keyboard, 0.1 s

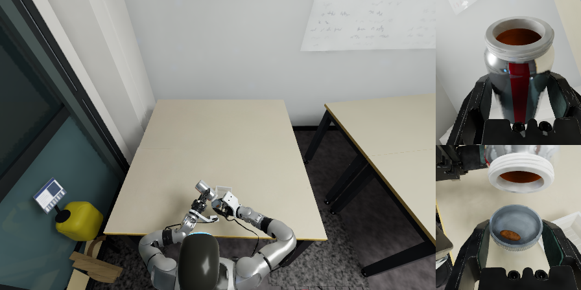R -24 922 444, -81 34 47, 51 1 86, 50. L -74 857 478, 43 -7 90, -36 90 24, 52. Camera 1066, -2 74 67, 100 2 0

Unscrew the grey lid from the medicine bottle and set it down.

R> x41 L> a1 x41
